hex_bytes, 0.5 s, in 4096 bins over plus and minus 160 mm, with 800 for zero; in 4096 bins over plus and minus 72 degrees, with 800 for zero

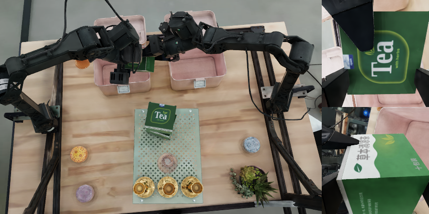R -57 810 429, -89 45 -8, 42 87 27, 73. L -114 797 410, 33 90 30, -7 34 -94, 66. Camera 1020, -1 96 28, 100 1 0

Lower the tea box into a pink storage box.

8017F66F88008008000007FE8028068008008004A5
